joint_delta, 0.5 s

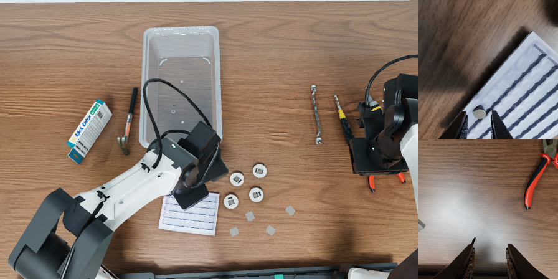R joints -9 86 68 -73 0 -12, 245 -290 142, -1 1 -100, 4 -100 -1, 26. L joints -40 97 54 -46 1 21, 220 80 43, 1 -3 -100, -85 -53 0, 19. Camera 24 4 926, 34 3 -94, 0 -100 -3

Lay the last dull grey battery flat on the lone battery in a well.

R500500500500500500499 L503522491502494501501
